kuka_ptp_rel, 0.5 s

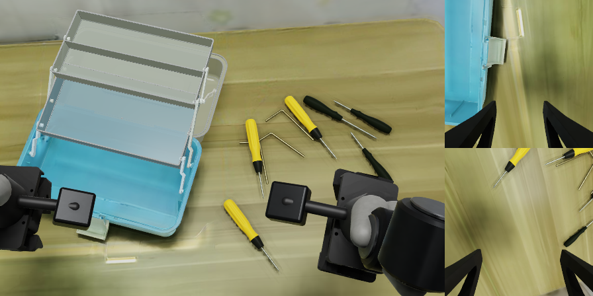R joints -53 64 -67 -137 24 68 -28, 351 -143 195, 17 10 -98, 95 -27 14, 73. L joints -51 74 -64 -115 -2 20 -63, 380 249 156, -5 -14 -99, -99 14 3, 44. Camera 183 11 879, 38 -2 -92, -4 -100 0

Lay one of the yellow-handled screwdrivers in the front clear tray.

R: PTP_REL {A1 7.46, A2 -3.32, A3 4.09, A4 3.09, A5 15.36, A6 -1.35, A7 21.55}
R: GRIP(45.7)
L: PTP_REL {A1 5.62, A2 -6.34, A3 9.50, A4 18.03, A5 -0.29, A6 -20.01, A7 -5.12}
L: GRIP(45.7)
